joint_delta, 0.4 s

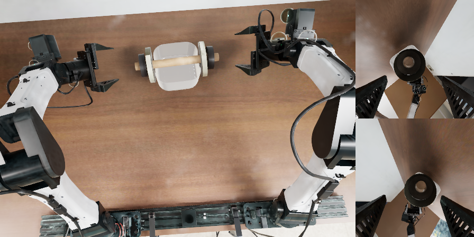R joints -6 116 82 -24 -46 80, 492 -183 127, 45 66 -59, -77 -4 -64, 92. L joints 13 116 80 -27 55 -76, 469 212 128, 43 -75 -50, 78 3 63, 92. Camera 60 30 791, 31 -1 -95, -7 -100 -1

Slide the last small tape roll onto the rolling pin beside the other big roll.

done
